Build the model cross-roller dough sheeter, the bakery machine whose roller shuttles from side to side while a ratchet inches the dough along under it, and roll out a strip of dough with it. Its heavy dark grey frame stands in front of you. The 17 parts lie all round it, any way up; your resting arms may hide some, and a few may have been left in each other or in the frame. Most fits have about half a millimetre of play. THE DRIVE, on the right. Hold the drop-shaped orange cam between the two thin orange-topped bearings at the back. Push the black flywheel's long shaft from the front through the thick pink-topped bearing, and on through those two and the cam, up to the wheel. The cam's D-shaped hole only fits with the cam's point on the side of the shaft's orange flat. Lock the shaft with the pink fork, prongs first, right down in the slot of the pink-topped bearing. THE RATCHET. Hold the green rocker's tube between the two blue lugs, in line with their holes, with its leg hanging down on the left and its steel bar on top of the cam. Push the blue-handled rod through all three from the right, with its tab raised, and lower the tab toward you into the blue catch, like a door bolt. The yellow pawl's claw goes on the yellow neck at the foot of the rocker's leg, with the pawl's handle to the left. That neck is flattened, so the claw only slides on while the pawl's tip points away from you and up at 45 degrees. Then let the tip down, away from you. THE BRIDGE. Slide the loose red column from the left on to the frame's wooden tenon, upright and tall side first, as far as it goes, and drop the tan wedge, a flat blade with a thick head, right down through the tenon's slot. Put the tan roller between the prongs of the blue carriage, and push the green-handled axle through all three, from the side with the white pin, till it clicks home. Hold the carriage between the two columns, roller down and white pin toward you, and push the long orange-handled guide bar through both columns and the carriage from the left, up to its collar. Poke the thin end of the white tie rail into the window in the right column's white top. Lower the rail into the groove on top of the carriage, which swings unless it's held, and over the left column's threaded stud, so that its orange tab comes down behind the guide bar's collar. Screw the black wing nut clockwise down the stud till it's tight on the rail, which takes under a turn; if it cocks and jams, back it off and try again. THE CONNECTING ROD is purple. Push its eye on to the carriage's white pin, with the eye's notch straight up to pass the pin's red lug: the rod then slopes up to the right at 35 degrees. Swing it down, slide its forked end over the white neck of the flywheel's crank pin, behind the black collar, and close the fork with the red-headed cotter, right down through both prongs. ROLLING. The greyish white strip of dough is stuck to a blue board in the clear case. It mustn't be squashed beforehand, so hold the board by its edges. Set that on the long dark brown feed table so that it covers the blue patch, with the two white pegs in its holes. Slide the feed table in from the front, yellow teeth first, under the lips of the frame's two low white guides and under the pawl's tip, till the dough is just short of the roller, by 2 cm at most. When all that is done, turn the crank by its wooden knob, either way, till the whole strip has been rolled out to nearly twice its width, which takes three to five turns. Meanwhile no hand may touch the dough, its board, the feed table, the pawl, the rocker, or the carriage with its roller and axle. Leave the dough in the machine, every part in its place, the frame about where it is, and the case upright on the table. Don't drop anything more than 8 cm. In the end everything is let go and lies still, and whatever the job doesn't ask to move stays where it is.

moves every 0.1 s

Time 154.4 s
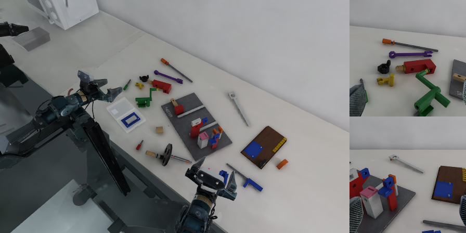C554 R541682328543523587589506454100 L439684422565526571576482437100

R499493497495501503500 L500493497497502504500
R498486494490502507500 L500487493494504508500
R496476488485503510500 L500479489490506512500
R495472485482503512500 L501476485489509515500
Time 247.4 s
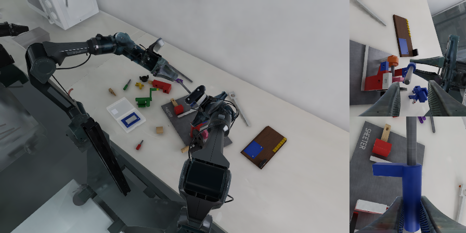C554 R532680388488573567572459557017 L505657405584550477532422446030

R494488511506501500490
R494488511506501500490
R496489510505501500490
R498490508504501500490
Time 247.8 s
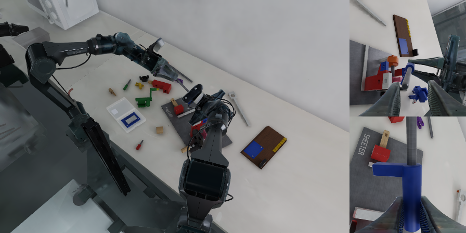C554 R530679390488571569571458556017 L505657405584550477532422446030

R500491506503501500490
R501490506503501500490
R501490506504501500490
R501490506503500500490
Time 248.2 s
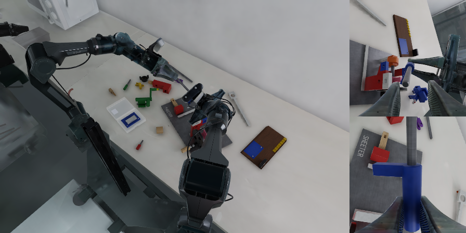C554 R530678391488571570572458555017 L505657405584550477532422446030

R500492504
R500494503
R500498501
hold
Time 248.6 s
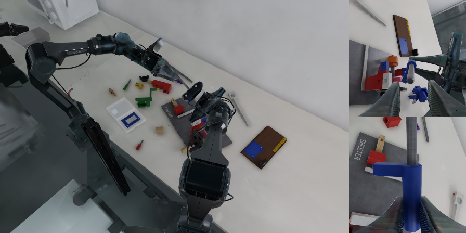C554 R530677392488569571572457554017 L505657405584550477532422446030

hold
hold
hold
L509505498499500500500
L516509497497501500500
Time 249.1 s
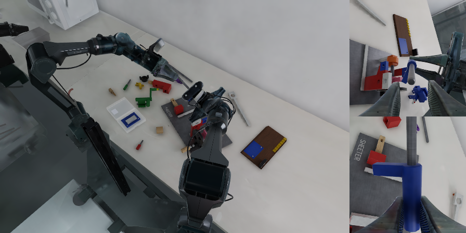C554 R530677392488569571572457554017 L506658404583550476532421447030

L520511496497501500500
L520509496
L517507496
L515505497
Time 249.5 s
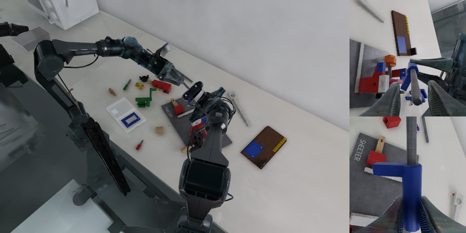C554 R530677392488569571572457554017 L511661403583550474532420450030

L513504498501500499500
L510503498
L509503498
L510503497
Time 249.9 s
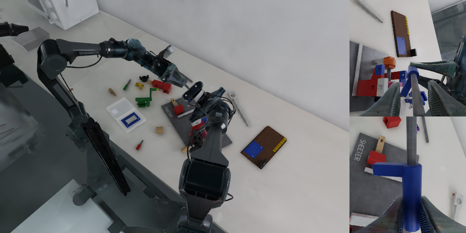C554 R530677392488569571572457554017 L514663402583549473532419450030

L510503497
L509502498
L506501499
L504500499
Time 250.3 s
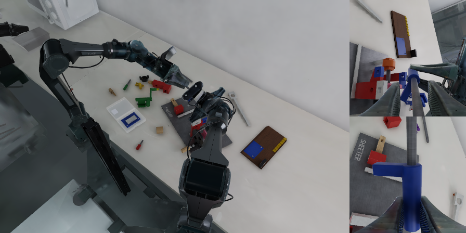C554 R530677392488569571572457554017 L516664402583549473532419450030

L503499499
L503499499
L503499499
L502500500
